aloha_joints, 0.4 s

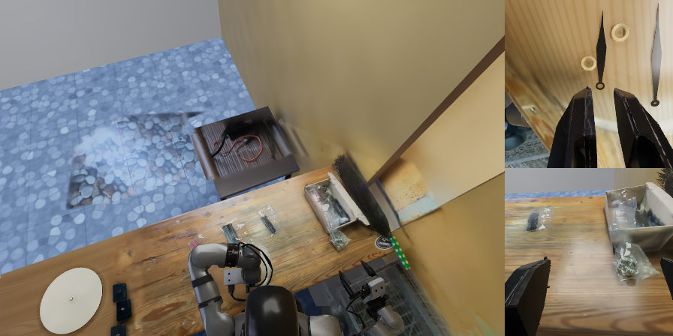R joints 15 -16 -72 -38 24 48 80, 169 -282 128, 89 38 -25, 38 -92 -5, 80. L joints -104 41 -86 -27 43 -77 -39, 150 56 36, -2 1 -100, 100 5 -1, 16. Camera 56 47 1041, 48 0 -88, -1 -100 0
[-1.822, 0.715, -1.507, -0.470, 0.757, -1.351, -0.677, 0.20, 0.261, -0.286, -1.249, -0.668, 0.425, 0.835, 1.396, 1.00]

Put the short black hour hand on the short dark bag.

[-1.757, 0.697, -1.522, -0.474, 0.813, -1.330, -0.704, 0.20, 0.261, -0.286, -1.249, -0.668, 0.425, 0.835, 1.396, 1.00]
